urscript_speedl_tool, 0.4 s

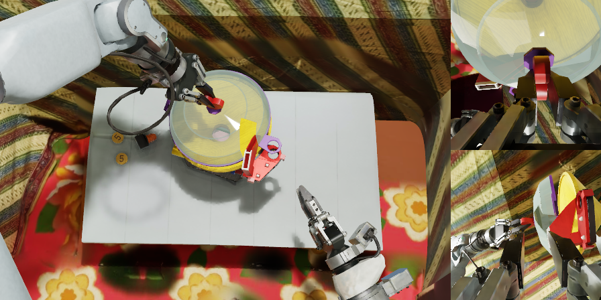R 143 1051 209, -49 -2 87, -6 100 -1, 25. L -26 1030 380, 50 85 -15, 30 0 95, 12. Camera 1316, 0 96 27, 100 0 0

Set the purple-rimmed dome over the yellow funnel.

speedl(in_tool([0.000, 0.000, 0.000, 0.00, 0.00, 0.00]), a=5) # right
rq_move(194) # right
speedl(in_tool([-0.005, 0.001, 0.022, 0.01, 0.15, 0.00]), a=5) # left
rq_move(255) # left
